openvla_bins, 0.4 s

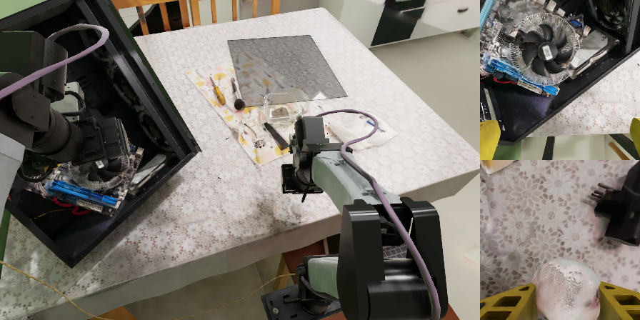R 146 61 775, 0 26 97, 100 -4 1, 37. L -262 -11 526, -12 17 98, 95 -25 16, 94. Camera 719, -1 -62 -78

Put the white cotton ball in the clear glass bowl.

128 127 128 128 128 128 98 128 128 128 128 128 128 255
